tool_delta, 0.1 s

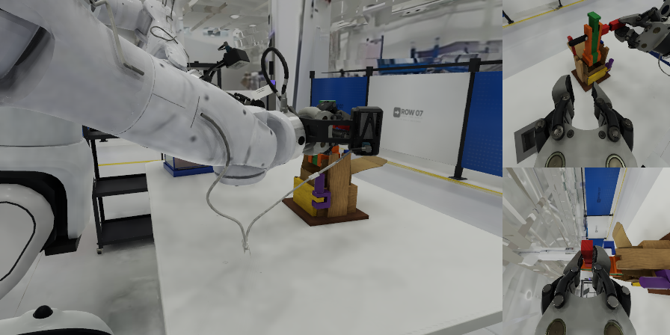R 174 69 598, 78 -4 62, 0 100 5, 18. L 14 63 760, 89 35 -31, -32 -2 -95, 31. Camera 267, 0 24 97, 100 0 0

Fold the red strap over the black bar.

R500500500500500500482 L500500500500500500499
